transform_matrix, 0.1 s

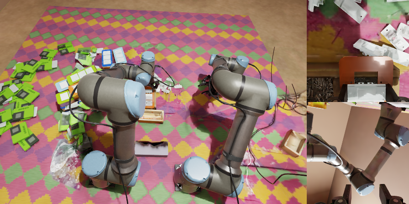R 444 -296 244, -49 85 19, -85 -42 -31, 44. L 541 21 72, 1 -1 -100, 5 -100 1, 56. Camera -198 -32 1062, 55 1 -84, 5 -100 2
right matrix: 0.185 -0.852 -0.490 0.444 0.314 -0.421 0.851 -0.296 -0.931 -0.311 0.190 0.244; gripper: 0.044
left matrix: 0.999 0.048 0.010 0.541 0.048 -0.999 -0.007 0.021 0.010 0.007 -1.000 0.072; gripper: 0.056

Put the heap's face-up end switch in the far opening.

right matrix: 0.186 -0.851 -0.490 0.444 0.313 -0.421 0.851 -0.296 -0.931 -0.312 0.188 0.244
left matrix: 0.999 0.047 0.009 0.541 0.047 -0.999 -0.007 0.021 0.008 0.007 -1.000 0.069; gripper: 0.016
